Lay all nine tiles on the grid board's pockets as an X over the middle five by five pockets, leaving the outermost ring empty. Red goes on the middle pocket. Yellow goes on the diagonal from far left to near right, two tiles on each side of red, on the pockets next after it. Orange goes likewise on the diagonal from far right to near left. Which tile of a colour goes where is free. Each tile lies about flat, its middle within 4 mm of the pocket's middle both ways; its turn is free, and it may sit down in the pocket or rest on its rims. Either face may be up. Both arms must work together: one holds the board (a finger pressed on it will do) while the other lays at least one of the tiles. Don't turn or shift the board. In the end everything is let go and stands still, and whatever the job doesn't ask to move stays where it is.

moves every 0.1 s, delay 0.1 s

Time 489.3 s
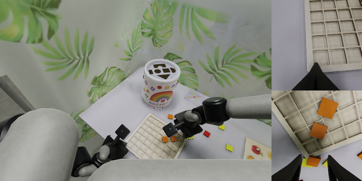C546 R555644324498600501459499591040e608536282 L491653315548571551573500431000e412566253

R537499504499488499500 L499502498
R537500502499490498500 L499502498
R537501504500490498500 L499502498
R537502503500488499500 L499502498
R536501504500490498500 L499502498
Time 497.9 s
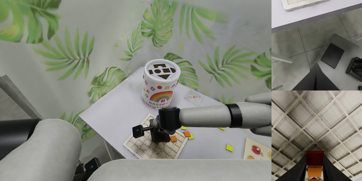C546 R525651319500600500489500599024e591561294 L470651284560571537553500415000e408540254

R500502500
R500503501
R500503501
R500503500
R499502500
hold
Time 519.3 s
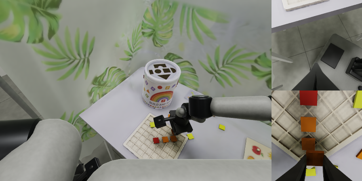C546 R545644325498600497489502599024e604549286 L470651284560571537553500415000e408540254

R460500489501498500500
R461501490
R462502489500499499500
R465503491
R470504493501500499500
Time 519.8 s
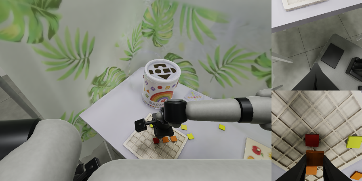C546 R525644321499600498489501599024e594557294 L470651284560571537553500415000e408540254

R475504494
R480503494
R485502495
R493506498
R499510498
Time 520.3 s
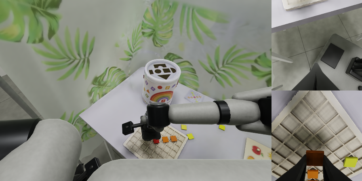C546 R514645319499600499489500599024e585564297 L470651284560571537553500415000e408540254

R502511498
R501509498
R499508499
R500509498
R500509498
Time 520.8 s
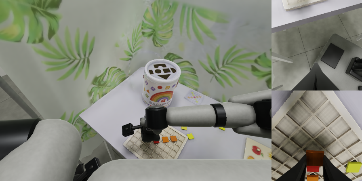C546 R515649319500600499490501600024e584566297 L470651284560571537553500415000e408540254

R500506498e497498502
R499503499e497496503
hold
hold
hold
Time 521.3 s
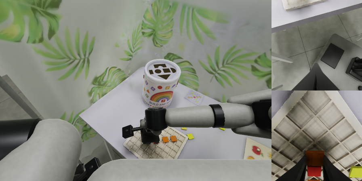C546 R515651318500600499490501600024e584566297 L470651284560571537553500415000e408540254

hold
hold
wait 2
R501502499
R502504499
R502505499
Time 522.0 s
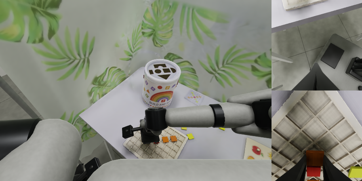C546 R515651318500600499489501599024e584566297 L470651284560571537553500415000e408540254

R502505500
R501504499
R501504499
R500503499
R500503499
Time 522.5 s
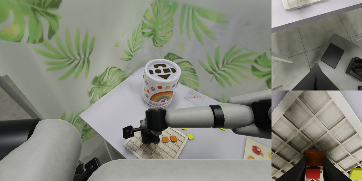C546 R515653319500600499489501599024e583566297 L470651284560571537553500415000e408540254

R500501499
hold
R500501499501500500514
R500501499501500500511
R500501498500500499507
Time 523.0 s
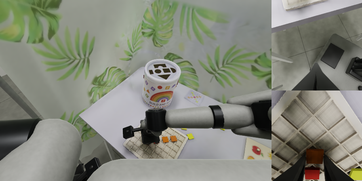C546 R515653319500600500489500599032e583567297 L470651284560571537553500415000e408540254

hold
hold
hold
R502493500
R501486500
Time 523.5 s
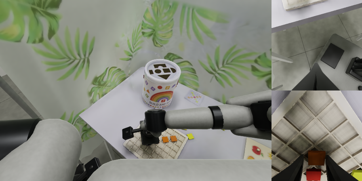C546 R515653318500600500489500599035e584566297 L470651284560571537553500415000e408540254

R512481502500499501500
R527482504499498500500
R538488506e527466495
R539492506500498499500e526467492
R538493507501497500500
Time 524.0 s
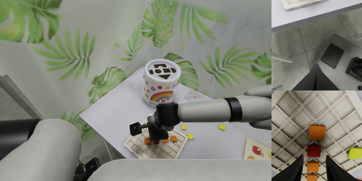C546 R524646319500600500486500599035e591557296 L470651284560571537553500415000e408540254

R538495508500497500507
R540497507500498500507
R539499505500498500500
R539500504499498499500
R538500504499497499500
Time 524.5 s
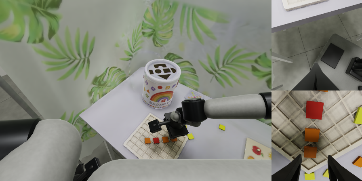C546 R543644323499600501482499598041e602545289 L470651284560571537553500415000e408540254

R540500506
R540502506500499499500
R536503505499498500500
R529503503
R524501502
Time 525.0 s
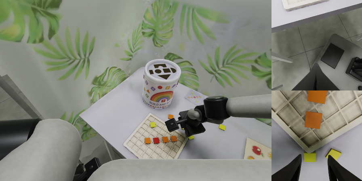C546 R559645325499600501477499597041e608537282 L470651284560571537553500415000e408540254

R518500502500499499500
R509504502
R504508501
R500509499
R497508499
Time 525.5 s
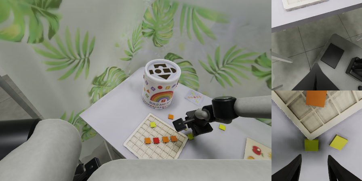C546 R567647326501600501478500597041e610536280 L470651284560571537553500415000e408540254

R497507500
R498508501
R497508501
R497505501
R497502501
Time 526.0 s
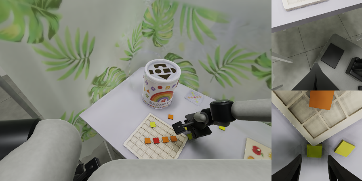C546 R567651325502600499477501597041e609539280 L470651284560571537553500415000e408540254

R498500502
R498500502
R498500502
R498500502
R498500502
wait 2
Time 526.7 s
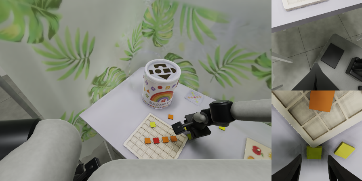C546 R566651325501600499477501597041e609539281 L470651284560571537553500415000e408540254

hold
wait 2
R502505499
R504509499
R503510498
R501508498
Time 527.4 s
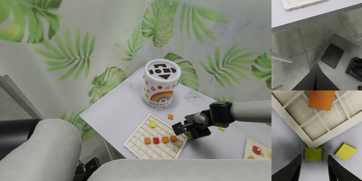C546 R567653325501600500477500597041e609540281 L470651284560571537553500415000e408540254

R499505500
R500504500
R500503500
R499503500
R499502500
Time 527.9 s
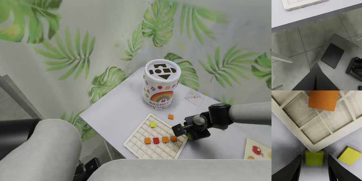C546 R567655325501600500477500597041e609542281 L470651284560571537553500415000e408540254

hold
R500501500500500500480
R500501500500500500480
R500501498499500500490
R500501498
